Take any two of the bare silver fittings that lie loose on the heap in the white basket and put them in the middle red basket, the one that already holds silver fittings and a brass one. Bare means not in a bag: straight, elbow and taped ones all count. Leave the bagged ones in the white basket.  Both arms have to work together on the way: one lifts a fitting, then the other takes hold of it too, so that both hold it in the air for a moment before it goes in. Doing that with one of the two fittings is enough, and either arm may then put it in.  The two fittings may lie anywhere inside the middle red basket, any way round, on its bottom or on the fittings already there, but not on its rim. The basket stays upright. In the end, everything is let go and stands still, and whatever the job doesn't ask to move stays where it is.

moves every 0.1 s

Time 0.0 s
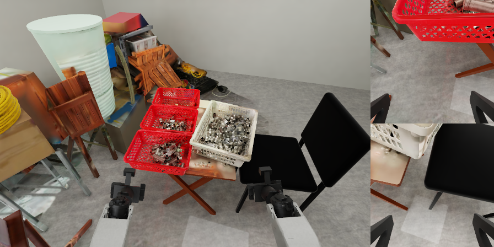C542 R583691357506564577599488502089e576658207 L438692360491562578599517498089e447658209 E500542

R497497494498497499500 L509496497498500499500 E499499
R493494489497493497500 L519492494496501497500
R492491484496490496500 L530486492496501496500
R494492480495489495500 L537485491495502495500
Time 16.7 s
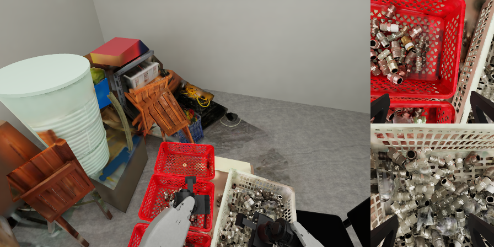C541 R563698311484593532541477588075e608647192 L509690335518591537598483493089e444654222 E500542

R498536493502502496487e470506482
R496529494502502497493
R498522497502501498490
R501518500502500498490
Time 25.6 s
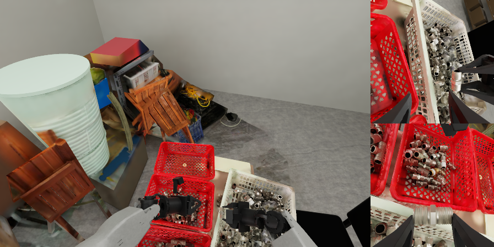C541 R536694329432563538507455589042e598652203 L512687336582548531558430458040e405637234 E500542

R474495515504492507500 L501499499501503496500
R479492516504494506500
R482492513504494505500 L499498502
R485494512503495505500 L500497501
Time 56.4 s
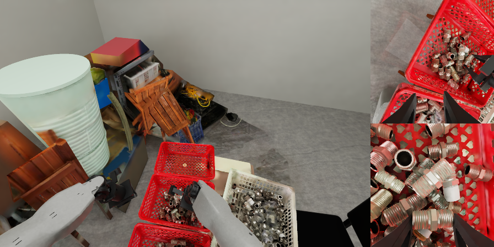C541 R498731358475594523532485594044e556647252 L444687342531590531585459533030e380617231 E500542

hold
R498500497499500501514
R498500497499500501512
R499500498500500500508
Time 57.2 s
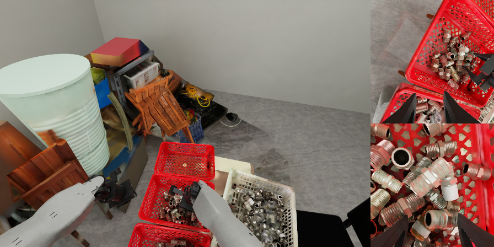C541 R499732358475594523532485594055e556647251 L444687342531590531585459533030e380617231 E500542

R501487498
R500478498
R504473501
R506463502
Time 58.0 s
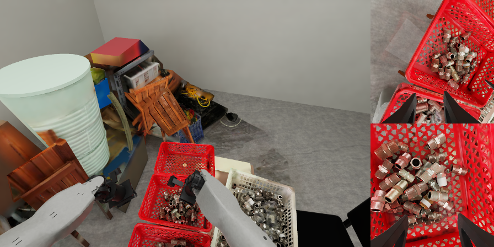C541 R499706354474594522532487594055e566649248 L444687342531590531585459533030e380617231 E500542

R506457502
R506464503e503498500
R505469504e497499498
R501481504
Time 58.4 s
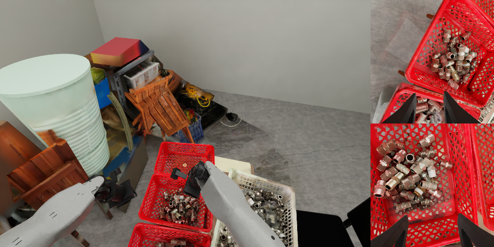C541 R503694356476594524532485593055e569649249 L444687342531590531585459533030e380617231 E500542

R494493498
R496497498
R498498499
R499497501
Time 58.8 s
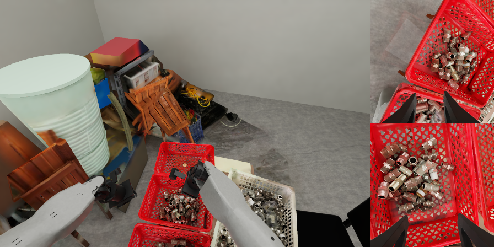C541 R502693355476594523532485594055e568649249 L444687342531590531585459533030e380617231 E500542

R499497501
R499497501
R500497501
R500498500
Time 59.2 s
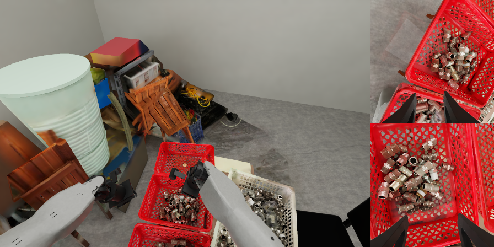C541 R502693355476594523532485594055e568649249 L444687342531590531585459533030e380617231 E500542

hold
hold
R500498500
hold
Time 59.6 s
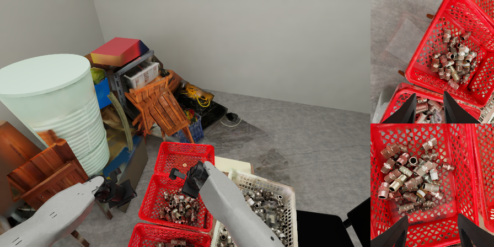C541 R502693355476594523532485594055e568649249 L444687342531590531585459533030e380617231 E500542

hold
hold
hold
hold
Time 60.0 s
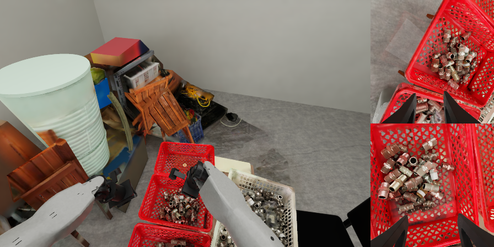C541 R502693355476594523532485594055e568649249 L444687342531590531585459533030e380617231 E500542

hold
hold
hold
hold
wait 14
done
